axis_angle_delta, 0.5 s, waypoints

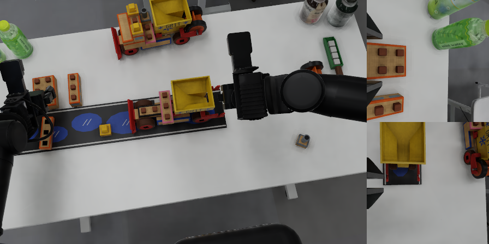R 471 -125 216, 34 -1 -94, -4 -100 0, 13. L 620 384 79, 65 1 -76, 1 -100 0, 59. Camera 140 51 1113, 30 -5 -95, -16 -99 0

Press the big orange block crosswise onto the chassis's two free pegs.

right position: 0.0 0.0 0.0; rotation: 0.00 -0.85 0.53 0.1; gripper: 1.4
left position: 2.4 -0.2 -3.0; rotation: -0.65 0.68 0.35 0.2; gripper: 5.9
